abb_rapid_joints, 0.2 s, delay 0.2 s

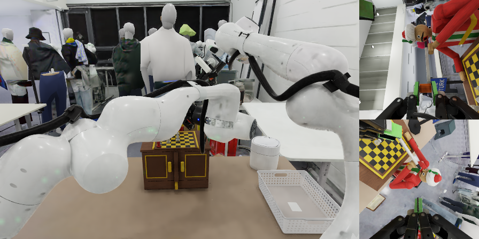R joints -2 28 28 -57 15 114 -126, 730 -98 430, 31 58 -76, 46 61 65, 1. L joints -60 43 6 -62 82 80 -14, 617 -7 345, 68 73 -1, -1 0 -100, 23. Camera -309 -22 623, 94 0 -33, 0 -100 -1
T_ROB_R: MoveAbsJ [-2.4,28.1,28.0,-57.3,14.9,113.7,-126.4], vmax, fine, tool0;
T_ROB_R: g_MoveTo 0.6;
T_ROB_L: MoveAbsJ [-59.9,43.5,6.5,-61.9,82.3,79.7,-13.8], vmax, fine, tool0;
T_ROB_L: g_MoveTo 23.2;

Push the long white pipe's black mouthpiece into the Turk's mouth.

T_ROB_R: g_MoveTo 0.9;
T_ROB_L: MoveAbsJ [-58.7,47.0,6.7,-56.2,82.1,80.1,-11.9], vmax, fine, tool0;
T_ROB_L: g_MoveTo 0.0;
